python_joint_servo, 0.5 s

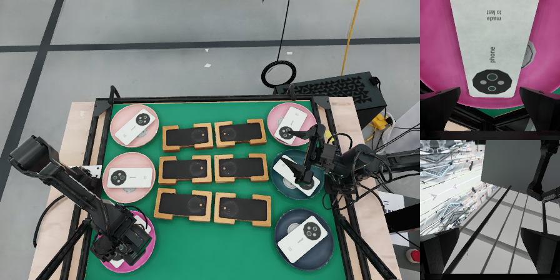R joints 6 12 4 20 24 -15, 47 -225 255, 32 93 20, -92 35 -17, 80. L joints -38 93 51 -49 25 91, -211 313 48, -31 28 -91, -64 -77 -2, 80. Camera -274 -6 989, 42 1 -91, -1 -100 -2
right.servo_j([0.097, 0.202, 0.067, 0.345, 0.422, -0.253])
right.gripper.move(0.080)
left.servo_j([-0.667, 1.625, 0.882, -0.853, 0.430, 1.593])
left.gripper.move(0.080)

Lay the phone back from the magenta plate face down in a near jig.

right.servo_j([0.047, 0.645, 0.253, 0.672, 0.282, -0.169])
